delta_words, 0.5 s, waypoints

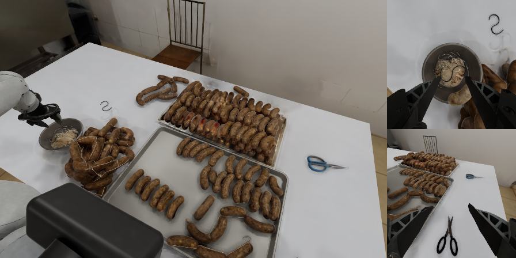R 356 602 32, 7 57 82, 100 -2 -7, 82. L -636 656 575, -8 97 24, 95 0 31, 59. Camera 787, 0 77 64, 100 0 0

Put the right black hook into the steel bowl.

L right 2 up 1 tipnear 1 open 1
